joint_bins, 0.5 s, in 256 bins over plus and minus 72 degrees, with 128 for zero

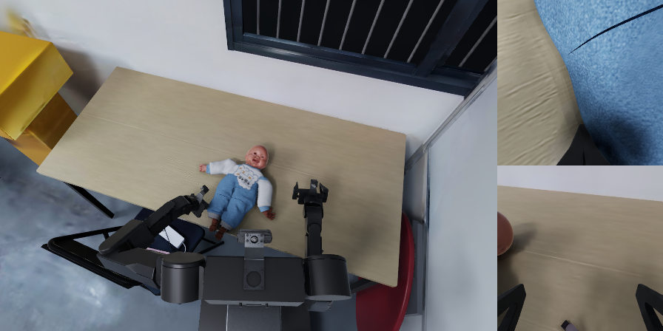R joints 1 4 -2 -113 -5 -2 44, 445 -237 146, 93 -3 -37, -4 -100 -1, 99. L joints 27 -54 -57 92 60 -14 -38, 392 228 21, 30 -50 -81, -71 -69 16, 0. Camera -131 -4 1321, 50 3 -87, 2 -100 -2

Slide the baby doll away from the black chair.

128 128 128 128 128 128 128 253 113 142 124 153 101 165 128 0
